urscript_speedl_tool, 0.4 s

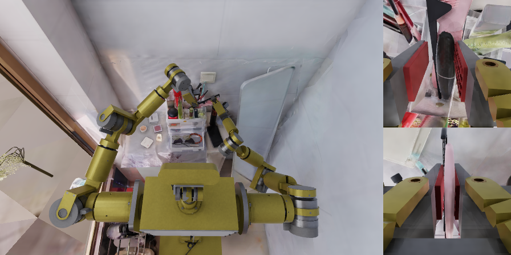R 125 952 734, -22 35 91, 49 85 -21, 7. L 25 954 708, 30 93 22, 23 16 -96, 25. Camera 1242, 0 87 50, 100 0 0

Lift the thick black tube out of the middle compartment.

speedl(in_tool([0.000, 0.000, 0.000, 0.00, 0.00, 0.00]), a=5) # right
rq_move(252) # right
speedl(in_tool([0.001, 0.001, 0.045, -0.01, 0.00, 0.00]), a=5) # left
rq_move(177) # left
